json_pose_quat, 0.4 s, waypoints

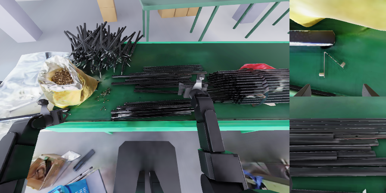R 560 -237 145, 92 -1 -38, 0 -100 3, 99. L 390 517 55, 51 10 -86, 22 -98 2, 52. Base. Camera 220 25 586, 50 0 -87, 0 -100 0
{"right": {"position": [0.560, -0.237, 0.145], "rotation": [0.015, 0.831, 0.009, 0.556], "gripper": 0.099}, "left": {"position": [0.390, 0.517, 0.055], "rotation": [0.021, -0.957, -0.109, -0.268], "gripper": 0.052}, "base": [0.000, 0.000, 0.000]}

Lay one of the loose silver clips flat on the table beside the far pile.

{"left": {"position": [0.413, 0.528, 0.014], "rotation": [0.030, -0.957, -0.099, -0.270]}}
